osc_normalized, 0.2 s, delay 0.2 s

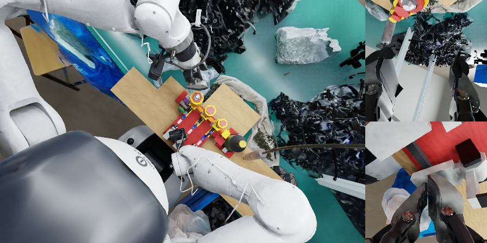R 197 -101 86, 0 1 -100, 86 -51 0, 0. L 411 50 416, 6 -54 -84, 81 52 -27, 58. Camera 241 -31 985, 6 6 -100, 69 -73 0

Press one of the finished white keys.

[0.001, 0.002, 0.031, 0.001, -0.001, 0.001, 1.00, 0.000, 0.000, 0.000, 0.000, 0.000, 0.000, 0.03]
